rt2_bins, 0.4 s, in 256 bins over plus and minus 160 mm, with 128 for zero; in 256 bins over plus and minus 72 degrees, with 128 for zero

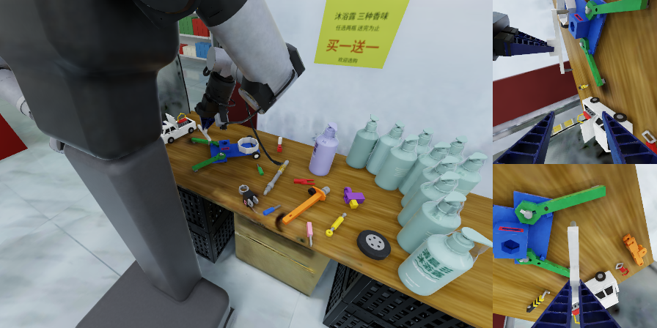R 320 34 145, -8 35 -93, -79 55 27, 10. L 202 143 164, 86 -26 -44, -37 27 -89, 59. Camera -279 -440 585, 69 33 -64, 44 -90 1

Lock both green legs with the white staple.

0 151 114 91 114 107 101 255 129 127 130 128 128 128 108
